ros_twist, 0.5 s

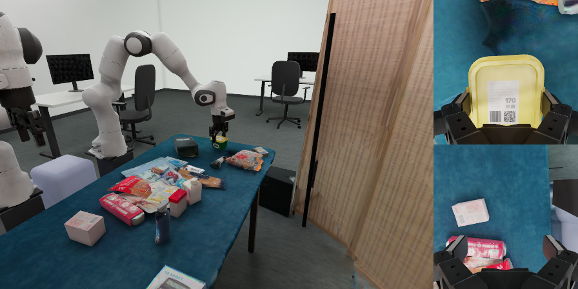R 331 -255 313, 2 2 -100, -100 4 -2, 85. L 509 574 66, 2 1 -100, -25 -97 -1, 73. Camera 1093 -567 568, -43 82 -38, 88 47 0

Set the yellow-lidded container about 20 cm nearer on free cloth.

right_twist: {linear: {x: 0.000, y: 0.000, z: 0.000}, angular: {x: 0.00, y: 0.00, z: 0.00}}
right_gripper: {position: 0.085}
left_twist: {linear: {x: 0.000, y: 0.000, z: 0.002}, angular: {x: 0.01, y: 0.00, z: 0.00}}
left_gripper: {position: 0.033}
